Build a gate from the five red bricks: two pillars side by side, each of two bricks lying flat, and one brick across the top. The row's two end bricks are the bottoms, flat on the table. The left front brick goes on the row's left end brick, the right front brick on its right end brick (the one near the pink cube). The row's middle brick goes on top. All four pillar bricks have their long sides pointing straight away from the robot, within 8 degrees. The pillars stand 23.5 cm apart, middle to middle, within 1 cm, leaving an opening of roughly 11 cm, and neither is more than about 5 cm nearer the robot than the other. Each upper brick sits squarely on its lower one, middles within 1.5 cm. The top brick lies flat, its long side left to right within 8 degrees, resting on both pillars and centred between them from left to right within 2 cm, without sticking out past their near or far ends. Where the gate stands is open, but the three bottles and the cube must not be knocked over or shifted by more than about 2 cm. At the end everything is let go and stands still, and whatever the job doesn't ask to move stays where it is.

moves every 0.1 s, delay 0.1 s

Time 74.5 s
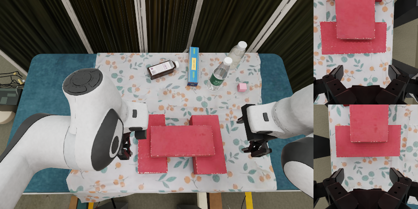C567 R574653286485599499498501600085e622578173 L483653282513599489501489401085e449550178

hold
hold
R500498502
R500498502
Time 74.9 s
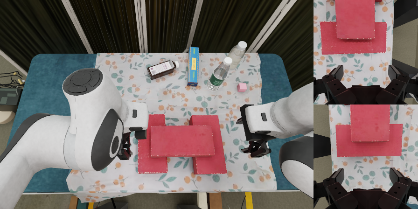C567 R574654286486599498498502600085e621577174 L483653282513599489501489401085e449550178

R500498502
R500498502
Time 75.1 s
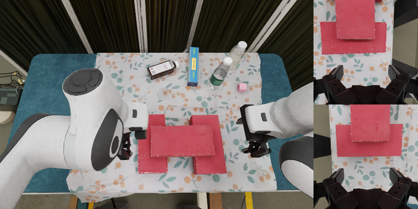C567 R574654286486599498498502600085e621577174 L483653282513599489501489401085e449550178

done
